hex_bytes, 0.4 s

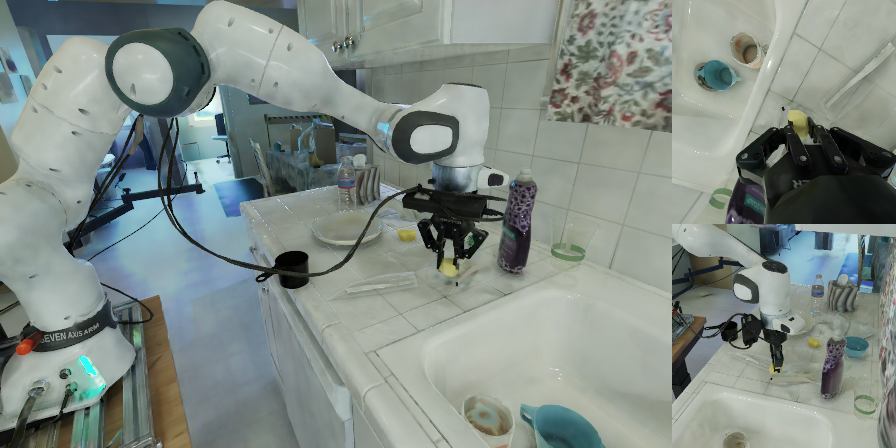R 214 357 597, 0 100 -1, -79 0 61, 29. Camera 630, -2 39 92, 100 6 0

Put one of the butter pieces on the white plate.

7FF9417B2800800800ABE
